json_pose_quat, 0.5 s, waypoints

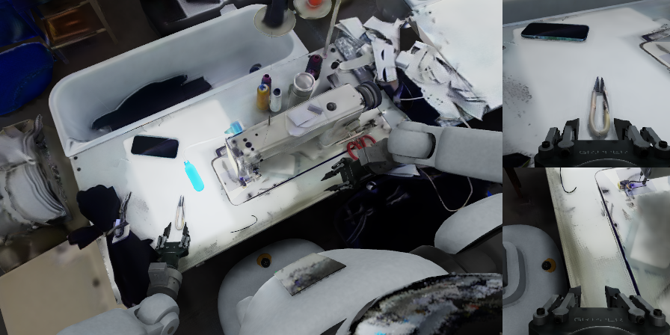R 240 -246 66, 12 50 -85, 97 -24 -1, 30. L 342 208 11, 73 -34 -59, -42 -91 0, 45. Camera 126 62 1015, 27 -13 -95, -45 -89 0
{"right": {"position": [0.240, -0.246, 0.066], "rotation": [0.168, -0.760, -0.591, -0.210], "gripper": 0.030}, "left": {"position": [0.342, 0.208, 0.011], "rotation": [0.098, 0.872, -0.193, 0.440], "gripper": 0.045}}

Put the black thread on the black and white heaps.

{"right": {"position": [0.244, -0.133, 0.059], "rotation": [0.180, -0.704, -0.661, -0.187], "gripper": 0.025}, "left": {"position": [0.312, 0.233, 0.088], "rotation": [0.097, 0.873, -0.191, 0.438], "gripper": 0.046}}
